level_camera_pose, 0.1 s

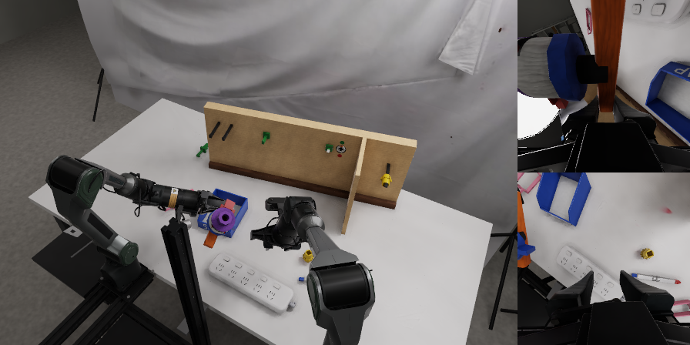R 49 883 618, -18 95 24, 98 17 8, 45. L -100 854 730, 95 32 5, -31 85 43, 22. Camera 1018, 0 70 71, 100 0 0
R512721404482595524598517508045 L475714432595532505469585543022

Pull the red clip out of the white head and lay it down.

R507712407470590533591537481044 L485725425588545483467582546000
